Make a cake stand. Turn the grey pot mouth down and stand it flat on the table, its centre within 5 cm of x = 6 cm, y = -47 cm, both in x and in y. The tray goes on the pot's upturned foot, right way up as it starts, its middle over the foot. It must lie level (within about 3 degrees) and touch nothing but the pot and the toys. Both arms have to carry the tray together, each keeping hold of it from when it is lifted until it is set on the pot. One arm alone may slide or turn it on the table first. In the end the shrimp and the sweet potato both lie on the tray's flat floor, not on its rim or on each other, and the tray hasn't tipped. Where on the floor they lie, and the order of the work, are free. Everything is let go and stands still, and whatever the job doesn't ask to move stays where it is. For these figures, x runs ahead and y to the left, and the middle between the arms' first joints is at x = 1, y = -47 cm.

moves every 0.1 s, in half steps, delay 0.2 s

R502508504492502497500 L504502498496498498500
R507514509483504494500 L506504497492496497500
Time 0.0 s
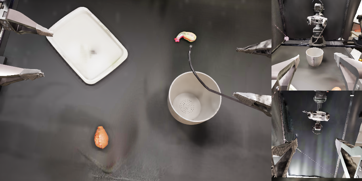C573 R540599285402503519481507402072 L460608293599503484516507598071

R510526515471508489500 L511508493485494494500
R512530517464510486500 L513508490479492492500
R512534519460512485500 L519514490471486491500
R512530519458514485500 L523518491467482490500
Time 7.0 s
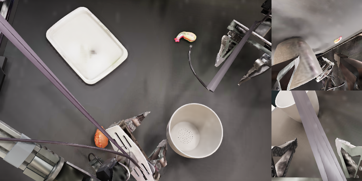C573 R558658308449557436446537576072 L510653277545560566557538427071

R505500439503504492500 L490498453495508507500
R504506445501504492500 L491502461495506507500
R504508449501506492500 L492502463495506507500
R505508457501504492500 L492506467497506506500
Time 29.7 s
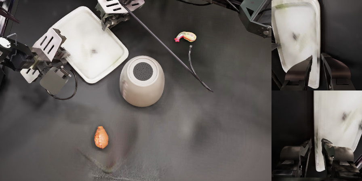C573 R474672352452587485433453442016 L446676326538588529564452561014

R505510493498498496486 L502502500500500500489
R505510491498500496488 L502502500500500500491
R501506490498500498494 L504500500
R499504490500498498495
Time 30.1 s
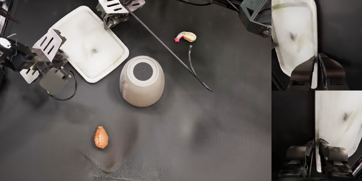C573 R474673352453587485433454442006 L446677326538588528565453560005

R499504490498498498495
R501506490
R499504490
R499502490
R501506492
R499506490
R501504492
R501504492 L504500500
R499502492
R499502492
R499504490
R501504492
R501494492 L502492500
R499488492 L502484500
R499466494 L504464500
R500446496 L508446501
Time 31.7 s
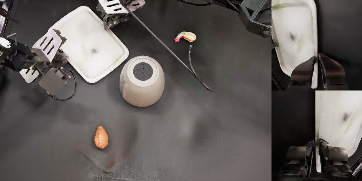C573 R474673352453587485433453442006 L445677326537589528566454560005

R500420500 L512424501500494496496
R499390506507498505495 L514410500497492494496
R499374506509498507495 L516402496497494494496
R501370506509498507495 L517400494497494494496
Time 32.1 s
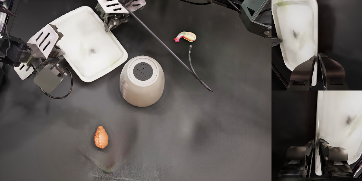C573 R475669350456588481431453445006 L445669326536589528567455558005

R506370499509498507494 L523402489497494494496
R513372494507498507494 L530402484497494494496
R526382483507498507495 L543412475499494494496
R537392473507500507495 L554420465499496494496
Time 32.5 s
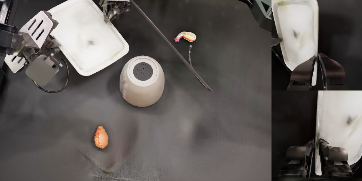C573 R477655348456588482431454444006 L446654325536589528567455559005

R548408464507500507495 L563440454
R555424457505500507495 L568452449
R537438473505500509495 L550468464
R537446473507500509495 L552476464
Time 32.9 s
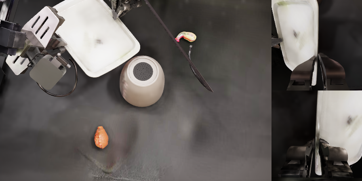C573 R484644342457589482431455444006 L454643318536589528566454560005

R546450466507498509495 L561478456
R535452474505500509495 L550480466
R537454471505500509495 L552484464
R546458464505500509495 L561488454
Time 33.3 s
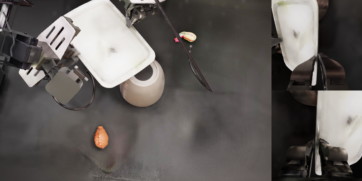C573 R492642335457589482431455443006 L462641311536589528566454560005

R535458474505500509495 L550486464
R535462470505500511495 L550490462
R544466464505500511495 L559494457
R531468472505498509495 L548492464
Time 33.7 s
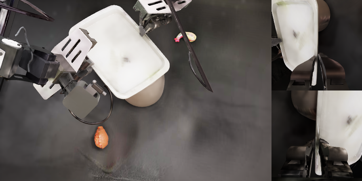C573 R500641329458589482431455443006 L470641305536589528566454560004

R529474474505500509495 L546500464
R529482472505500509495 L546504464
R527484473505500509495 L542504467
R518488484505500509495 L535510474
